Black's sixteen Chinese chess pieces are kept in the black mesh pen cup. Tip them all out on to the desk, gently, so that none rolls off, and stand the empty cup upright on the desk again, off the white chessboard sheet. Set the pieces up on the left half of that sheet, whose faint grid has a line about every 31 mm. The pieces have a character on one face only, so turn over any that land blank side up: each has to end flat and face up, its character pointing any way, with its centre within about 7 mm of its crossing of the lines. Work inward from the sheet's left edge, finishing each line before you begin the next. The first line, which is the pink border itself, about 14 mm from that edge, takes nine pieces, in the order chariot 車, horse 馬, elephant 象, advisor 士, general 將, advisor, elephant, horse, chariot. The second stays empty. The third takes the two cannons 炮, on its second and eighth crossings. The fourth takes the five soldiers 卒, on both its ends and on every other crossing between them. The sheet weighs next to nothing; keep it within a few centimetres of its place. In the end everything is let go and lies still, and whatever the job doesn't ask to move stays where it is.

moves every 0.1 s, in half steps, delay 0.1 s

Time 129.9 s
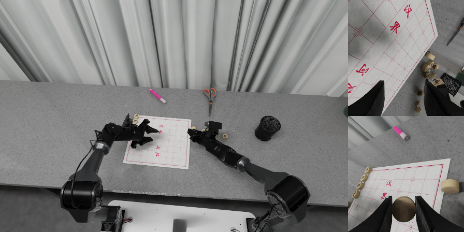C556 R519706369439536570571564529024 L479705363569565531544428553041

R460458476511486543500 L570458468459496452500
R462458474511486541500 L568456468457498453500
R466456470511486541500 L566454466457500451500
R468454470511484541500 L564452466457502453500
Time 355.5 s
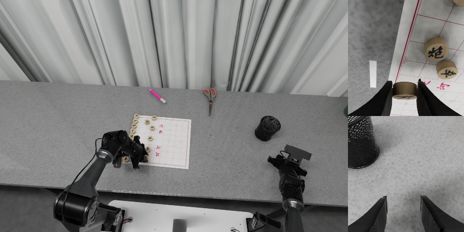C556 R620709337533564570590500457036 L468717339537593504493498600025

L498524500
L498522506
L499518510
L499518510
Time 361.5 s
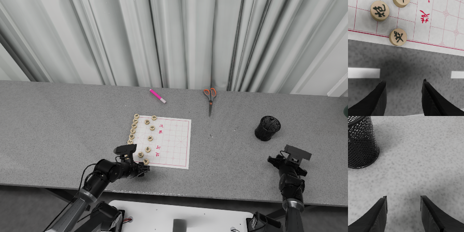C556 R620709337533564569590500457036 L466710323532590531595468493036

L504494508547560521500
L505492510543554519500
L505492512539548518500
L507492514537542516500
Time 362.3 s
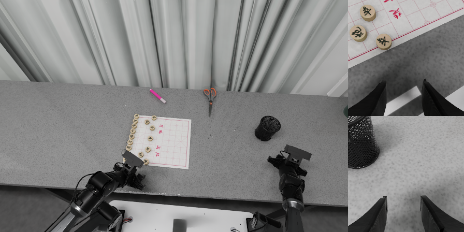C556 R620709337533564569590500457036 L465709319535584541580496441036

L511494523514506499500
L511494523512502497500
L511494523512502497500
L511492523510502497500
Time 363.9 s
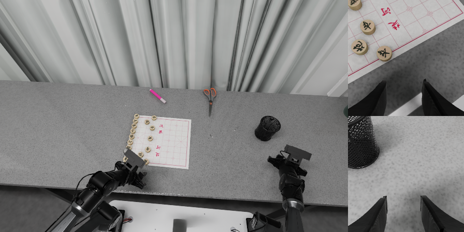C556 R620709337533564569590500457036 L467708322537581545578499437036

hold
hold
hold
hold
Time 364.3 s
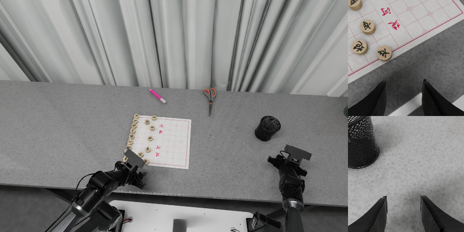C556 R620709337533564569590500457036 L467708322537581545578499437036

hold
hold
hold
hold
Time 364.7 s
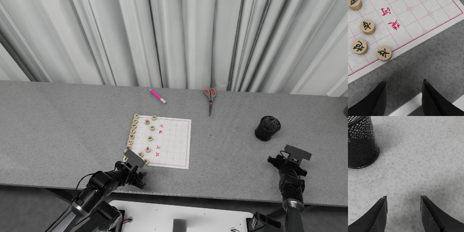C556 R620709337533564569590500457036 L467708322537581545578499437036

done
